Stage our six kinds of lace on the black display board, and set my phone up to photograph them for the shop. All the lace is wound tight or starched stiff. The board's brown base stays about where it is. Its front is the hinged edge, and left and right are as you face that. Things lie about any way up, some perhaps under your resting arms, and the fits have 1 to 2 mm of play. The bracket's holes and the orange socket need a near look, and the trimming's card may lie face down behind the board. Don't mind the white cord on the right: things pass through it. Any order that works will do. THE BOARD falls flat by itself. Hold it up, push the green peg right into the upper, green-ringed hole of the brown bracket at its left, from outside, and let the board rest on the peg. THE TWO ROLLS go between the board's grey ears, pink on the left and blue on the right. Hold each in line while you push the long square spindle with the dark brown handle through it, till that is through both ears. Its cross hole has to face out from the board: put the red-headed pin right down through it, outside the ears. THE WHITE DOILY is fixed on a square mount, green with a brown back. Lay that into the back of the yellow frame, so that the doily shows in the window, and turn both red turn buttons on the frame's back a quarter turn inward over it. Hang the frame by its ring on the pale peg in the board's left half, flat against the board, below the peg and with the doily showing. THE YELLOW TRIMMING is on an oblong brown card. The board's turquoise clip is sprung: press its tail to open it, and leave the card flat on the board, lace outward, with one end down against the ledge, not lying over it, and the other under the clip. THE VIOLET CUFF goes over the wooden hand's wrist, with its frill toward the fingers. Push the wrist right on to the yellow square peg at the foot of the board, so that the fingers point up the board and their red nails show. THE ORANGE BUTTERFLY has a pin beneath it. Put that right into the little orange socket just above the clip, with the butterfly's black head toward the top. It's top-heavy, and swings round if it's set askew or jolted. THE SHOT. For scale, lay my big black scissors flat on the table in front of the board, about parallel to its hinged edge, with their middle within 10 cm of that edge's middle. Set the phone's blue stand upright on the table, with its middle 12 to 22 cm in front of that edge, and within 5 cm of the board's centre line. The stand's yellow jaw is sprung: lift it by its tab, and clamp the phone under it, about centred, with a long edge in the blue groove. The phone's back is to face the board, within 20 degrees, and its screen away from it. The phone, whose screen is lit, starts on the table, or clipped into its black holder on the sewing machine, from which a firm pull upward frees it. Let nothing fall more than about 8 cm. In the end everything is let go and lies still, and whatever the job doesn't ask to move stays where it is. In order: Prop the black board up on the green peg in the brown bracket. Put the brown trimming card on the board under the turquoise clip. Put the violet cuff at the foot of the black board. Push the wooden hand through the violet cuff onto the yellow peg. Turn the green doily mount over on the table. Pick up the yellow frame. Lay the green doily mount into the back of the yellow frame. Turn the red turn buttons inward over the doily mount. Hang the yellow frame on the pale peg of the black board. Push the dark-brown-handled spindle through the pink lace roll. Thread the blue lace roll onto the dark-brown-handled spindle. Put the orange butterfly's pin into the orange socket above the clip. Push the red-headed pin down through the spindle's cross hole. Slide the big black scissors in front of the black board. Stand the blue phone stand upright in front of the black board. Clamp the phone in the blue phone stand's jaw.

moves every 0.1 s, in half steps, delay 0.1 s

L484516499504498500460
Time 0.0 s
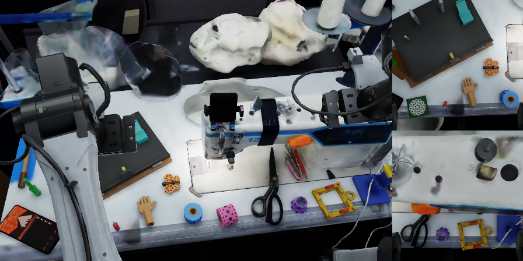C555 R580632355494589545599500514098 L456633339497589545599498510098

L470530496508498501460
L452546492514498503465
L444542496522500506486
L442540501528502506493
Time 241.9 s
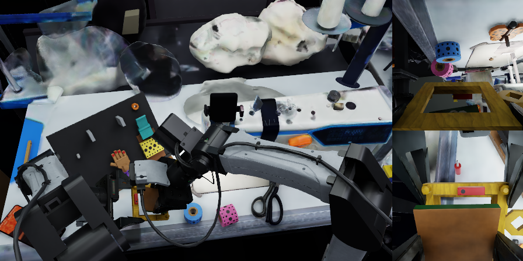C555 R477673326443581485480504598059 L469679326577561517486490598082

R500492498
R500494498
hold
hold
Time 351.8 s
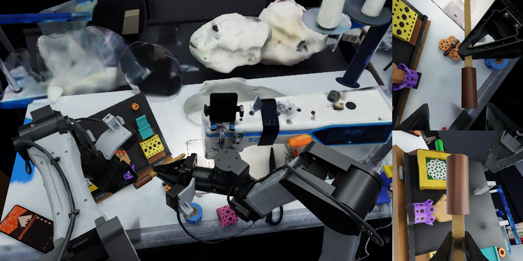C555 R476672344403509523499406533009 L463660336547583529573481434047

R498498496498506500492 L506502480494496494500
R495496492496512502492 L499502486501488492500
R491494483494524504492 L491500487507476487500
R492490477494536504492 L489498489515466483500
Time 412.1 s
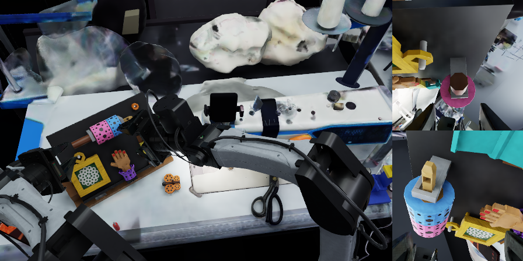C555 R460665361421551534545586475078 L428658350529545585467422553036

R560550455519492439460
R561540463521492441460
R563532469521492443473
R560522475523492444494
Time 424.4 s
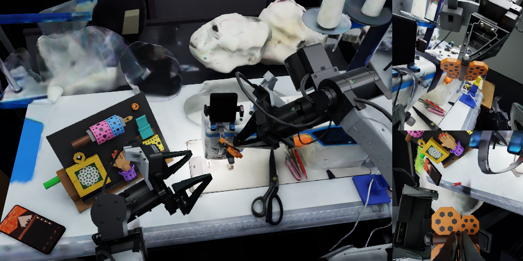C555 R522635339424565502565575512005 L504639330585488551544464418087

R500496498 L526472506530498506500
L519472510526496504500
L513470509522494504500
L507472513516494501500
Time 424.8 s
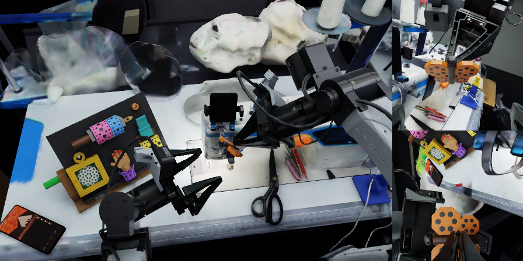C555 R522634339424565503564575514005 L508638330587485547542474413087

L503472514514494501500
L503474514510494499500
L507476515508494499500
L507476515508494499500
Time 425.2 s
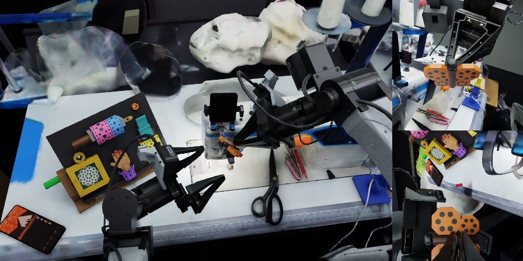C555 R522634339424565503564575514005 L510638331587485547543476413087

L507476515508494501500
L503476514508494501500
L499476512508494501500
L497478510508494499500
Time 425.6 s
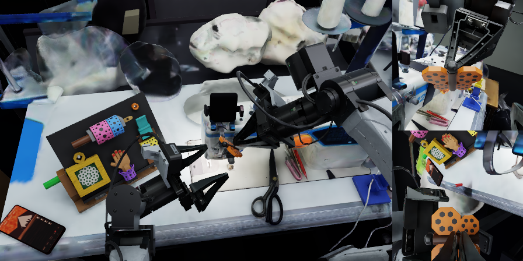C555 R521634339424565503564575514005 L511638332587485547543476413087

L497476508508496499500
L498476506508496499500
L500476504508496499500
L500476504508498499500
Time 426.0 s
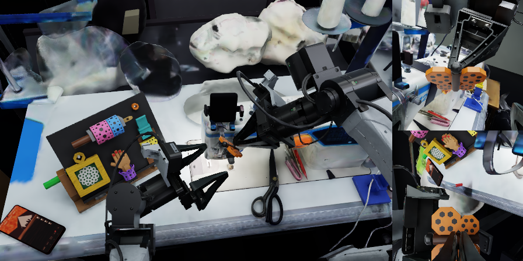C555 R521634339424565503564575514005 L511638332586485548544476414087

L500486504
L500492502
L500494498
L500496498
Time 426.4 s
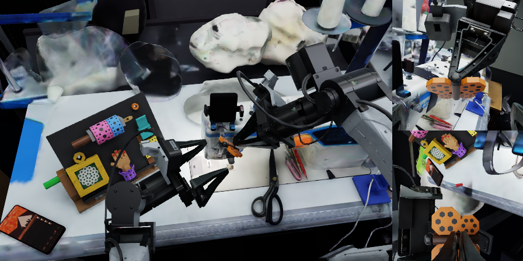C555 R521634339424565503564575514005 L511635333586483549545478413087

hold
hold
hold
hold
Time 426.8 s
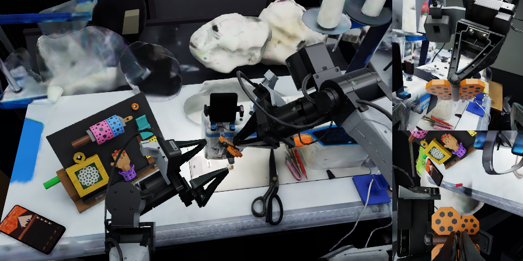C555 R522634339424565503564575514005 L511635333586483549545479413087

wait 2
L506500502
L513498507
L519496512
L519498518
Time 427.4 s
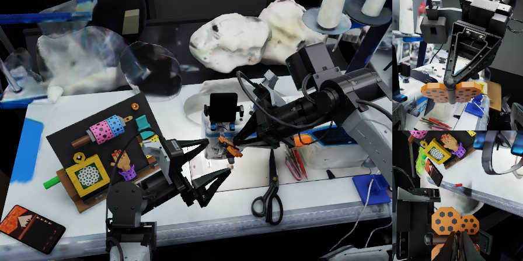C555 R522634339424565503565575514005 L512634333586482547543479412087

L516502521
L516506521494496502500
L511508517494496502500
L509508517496496502500
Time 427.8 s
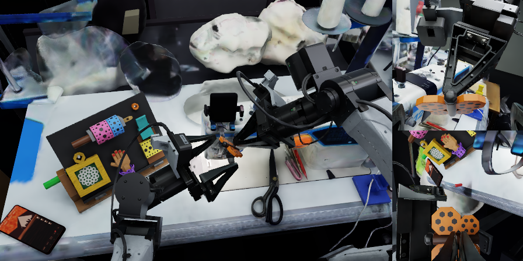C555 R522634339424565503565575514005 L516634335587483546543478412087

L509506515
L511506515
L511502513
L511502515
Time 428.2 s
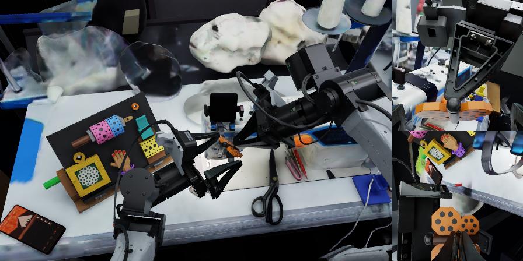C555 R522634339424565503565575514005 L518634336587483547543478412087

L511504515
L507508511
L503508508
L500508506
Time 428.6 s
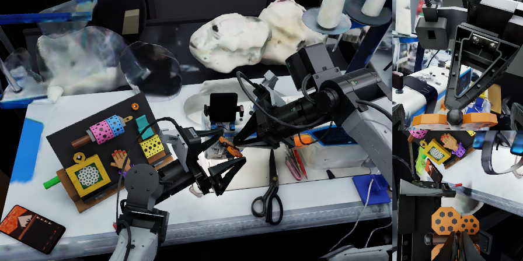C555 R522634339424565503565575514005 L519633338586483547543478413087

L500506504
L500508504
L500508504
L500506502
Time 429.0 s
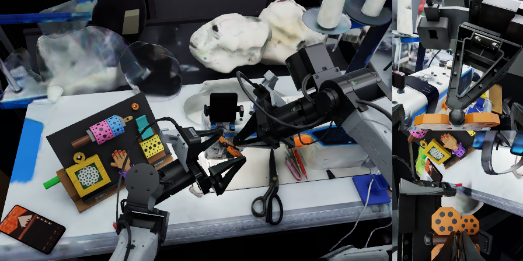C555 R522634339424565503565575514005 L519633338586483548544478413087

L500504502
hold
hold
hold
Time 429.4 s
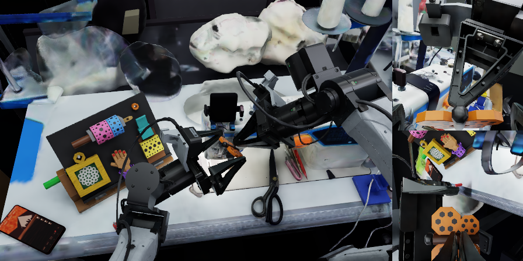C555 R522634339424565503565575514005 L519634338586484548544477413087

L500500500498500498460
L500498500498500498460
L500500500498500498478
L500500502498498498488
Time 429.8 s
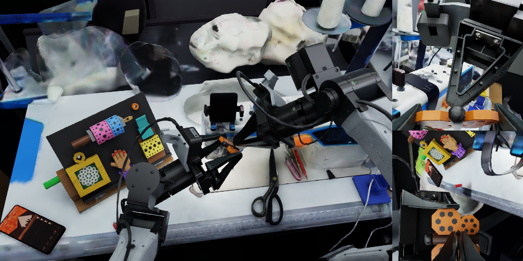C555 R522634340424565503565575514005 L519634338586484548544478413058

L500500502498498498488
L500500502498498498488
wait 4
R500500498498500500532
R500500498498500500532
